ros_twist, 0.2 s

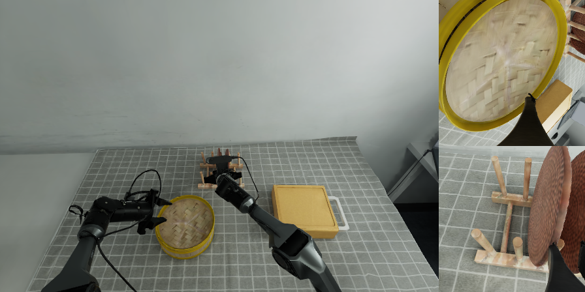R 553 38 131, 76 8 -64, 13 -99 3, 19. L 360 232 177, 39 -58 -71, 69 -33 65, 51. Camera -41 29 890, 70 1 -71, -1 -100 -3

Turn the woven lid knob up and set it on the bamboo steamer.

right_twist: {linear: {x: -0.090, y: -0.015, z: 0.138}, angular: {x: 0.05, y: -0.11, z: -0.09}}
right_gripper: {position: 0.020}
left_twist: {linear: {x: 0.000, y: 0.000, z: 0.000}, angular: {x: 0.00, y: 0.00, z: 0.00}}
left_gripper: {position: 0.050}
